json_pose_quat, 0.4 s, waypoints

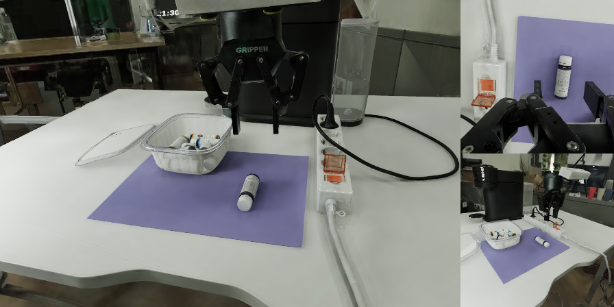R 467 -136 136, -6 -5 -100, -13 99 -5, 50. Camera 73 -233 301, 84 29 -45, 30 -95 -5
{"arm": {"position": [0.467, -0.136, 0.136], "rotation": [0.030, 0.067, -0.997, 0.025], "gripper": 0.050}}

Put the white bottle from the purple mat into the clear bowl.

{"arm": {"position": [0.484, -0.117, 0.047], "rotation": [0.002, 0.031, -1.000, 0.001]}}
